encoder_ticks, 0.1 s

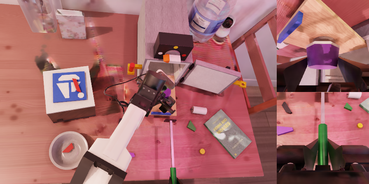R joints 84 99 67 -59 47 89, 153 -20 116, 71 -8 -70, -8 -100 3, 18. L joints -31 120 91 -17 14 14, 459 -19 103, 44 -54 -71, 77 64 -1, 59. Camera 147 201 847, 38 -16 -91, -6 -99 15
3004,3169,2811,1372,2580,3057,18,1697,3416,3087,1853,2202,2204,59

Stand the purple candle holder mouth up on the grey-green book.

3004,3169,2811,1372,2580,3057,0,1695,3414,3102,1843,2189,2205,50
